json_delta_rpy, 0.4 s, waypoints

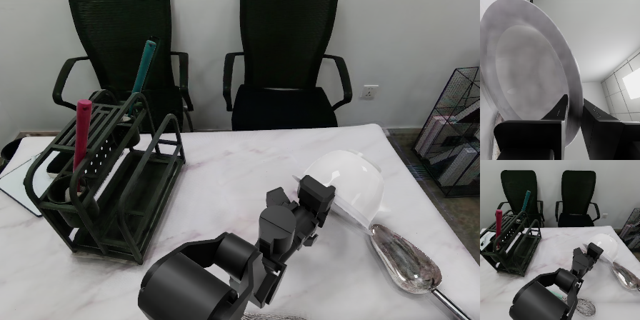R 402 132 178, 98 19 9, -8 -6 100, 7. Camera 36 -80 642, 40 59 -70, 84 -55 1

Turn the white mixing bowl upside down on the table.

{"arm": {"position": {"x": 0.5, "y": -0.5, "z": -6.1}, "rotation": {"roll": 0.2, "pitch": -0.8, "yaw": 0.0}, "grip": 0.00}}
